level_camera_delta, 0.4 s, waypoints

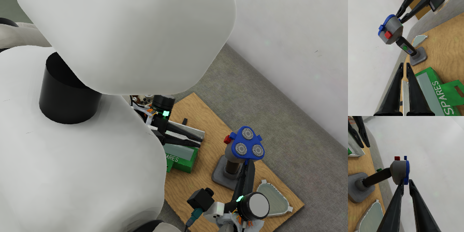R 134 682 348, 19 -12 97, 39 -90 -19, 7. L 44 732 433, 95 22 -23, -31 71 -63, 0. Camera 819, 0 83 56, 100 0 0

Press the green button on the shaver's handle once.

R500495500500500500493 L500500500
